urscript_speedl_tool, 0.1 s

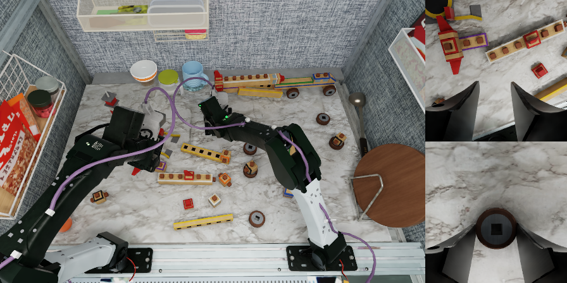R 2 835 594, -4 69 72, 100 1 5, 52. L -193 668 363, 24 82 52, 91 0 -41, 40. Camera 859, -2 84 54, 100 2 0

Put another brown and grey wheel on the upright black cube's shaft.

speedl(in_tool([0.000, 0.000, 0.000, 0.03, -0.01, 0.03]), a=5) # right
rq_move(222) # right
speedl(in_tool([0.000, 0.000, 0.000, 0.00, 0.00, 0.00]), a=5) # left
rq_move(135) # left
